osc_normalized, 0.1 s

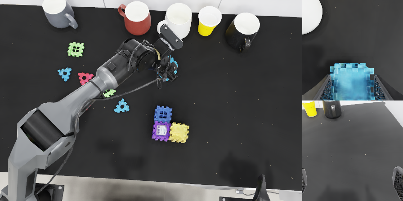R 97 -330 201, 89 -12 -44, -15 -99 -2, 100. L 437 -54 78, 34 -38 -86, -74 -67 0, 49. Camera 98 -28 798, 28 2 -96, 8 -100 0

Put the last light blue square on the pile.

[0.000, 0.000, 0.000, 0.000, 0.000, 0.000, -1.00, -0.001, 0.001, 0.004, 0.000, 0.000, 0.000, -0.54]
